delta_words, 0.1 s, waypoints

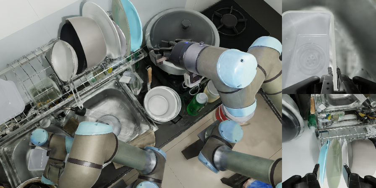R 54 600 390, -50 63 59, -83 -15 -54, 48. L -516 1312 173, -16 99 0, 0 0 100, 9. Camera 1264, 0 93 36, 100 0 0

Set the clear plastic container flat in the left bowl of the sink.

R right 0 tipaway 0 open 1 L right 1 down 13 near 1 tipnear 1 cw 1 tipleft 4 close 8
